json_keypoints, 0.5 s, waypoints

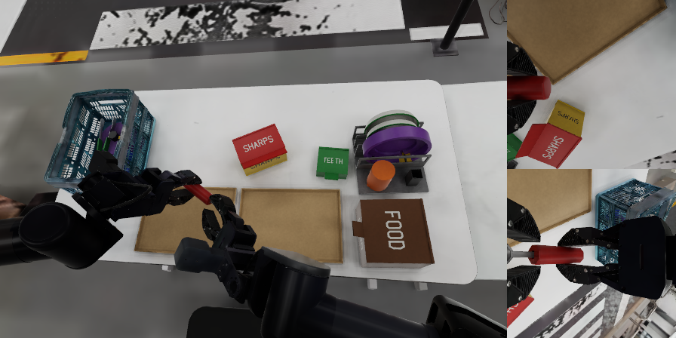R 352 7 186, 72 51 -47, 69 -52 51, 28. L 411 68 171, 40 -30 -87, 69 -52 50, 27. Camera 143 -205 858, 41 16 -90, 4 -99 -16
{"right": {"points": [265.3, -54.1, 241.8, 335.8, 18.9, 173.5, 368.7, -5.9, 197.7]}, "left": {"points": [363.0, 104.8, 274.8, 427.0, 56.3, 182.7, 394.5, 80.7, 159.2]}}

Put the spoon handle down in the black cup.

{"right": {"points": [270.4, -54.6, 235.6, 350.5, 12.0, 175.2, 364.3, 1.6, 185.4]}, "left": {"points": [362.8, 104.9, 274.6, 417.6, 63.5, 175.7, 403.7, 73.8, 165.7]}}
